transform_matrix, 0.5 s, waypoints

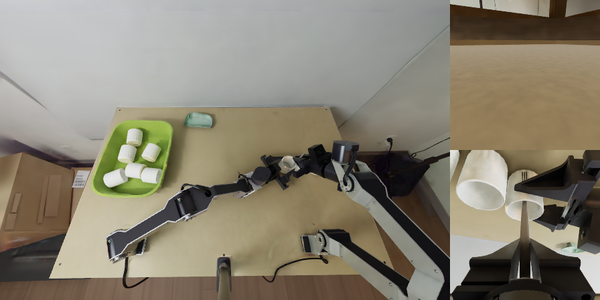R 298 -286 126, 61 31 -73, -45 89 0, 10. L 308 -283 46, 48 -87 -9, 87 48 0, 61. Camera 40 3 702, 46 -1 -89, -1 -100 1
right matrix: -0.652 -0.455 0.607 0.298 -0.333 0.891 0.310 -0.286 -0.681 0.000 -0.732 0.126; gripper: 0.010
left matrix: -0.046 0.875 0.482 0.308 0.077 0.484 -0.872 -0.283 -0.996 -0.003 -0.090 0.046; gripper: 0.061

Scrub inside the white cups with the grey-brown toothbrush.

right matrix: -0.499 -0.450 0.741 0.323 -0.346 0.887 0.305 -0.288 -0.794 -0.104 -0.598 0.130; gripper: 0.000
left matrix: -0.042 0.879 0.475 0.306 0.089 0.476 -0.875 -0.284 -0.995 0.006 -0.098 0.046; gripper: 0.020
